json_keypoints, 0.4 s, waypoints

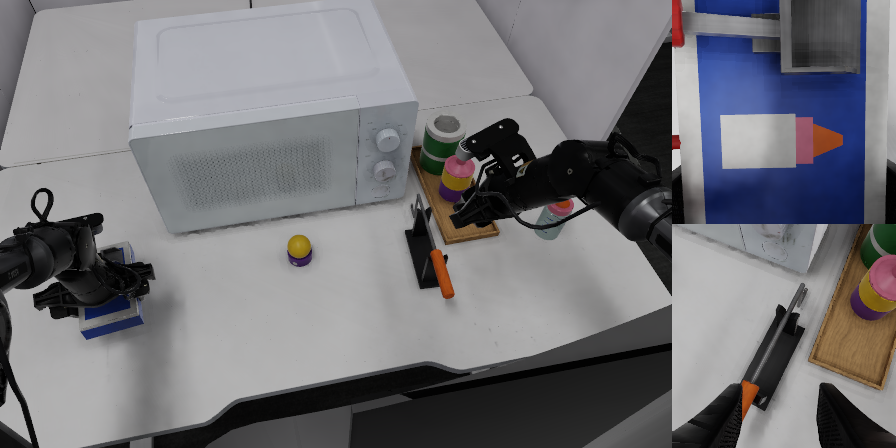R 288 -253 202, 50 21 -84, 37 -93 0, 40. L 312 312 63, 20 7 -98, 15 -99 -4, 86. Camera -142 37 796, 58 -12 -80, -19 -98 0
{"right": {"points": [227.3, -277.8, 302.9, 276.7, -225.3, 202.4, 299.0, -280.5, 202.2]}, "left": {"points": [288.1, 303.5, 180.4, 319.5, 259.5, 60.9, 303.7, 364.2, 65.2]}}

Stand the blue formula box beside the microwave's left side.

{"right": {"points": [227.6, -277.7, 302.9, 276.8, -224.8, 202.6, 299.3, -280.6, 202.2]}, "left": {"points": [345.2, 331.6, 196.9, 378.2, 281.6, 81.7, 385.9, 380.2, 83.6]}}
